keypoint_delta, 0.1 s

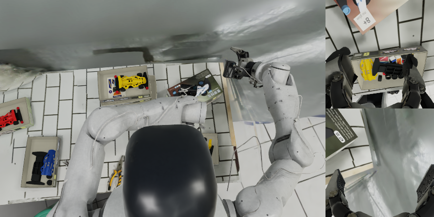R 283 1149 581, -62 56 55, 18 -59 79, 120. L 102 1183 336, 5 98 21, 99 -2 -12, 78. Camera 1321, -1 95 30, 100 1 0

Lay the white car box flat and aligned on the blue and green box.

done
